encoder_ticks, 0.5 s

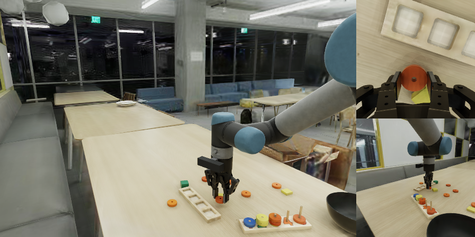R joints -198 -61 99 -128 -90 -109, 623 -66 41, -1 1 -100, 100 1 -1, 34. Camera 188 569 509, 70 -68 -23, -70 -71 -1
-209,1352,3176,597,1025,811,34

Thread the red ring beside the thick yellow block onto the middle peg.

-239,1235,3253,632,1026,1038,0
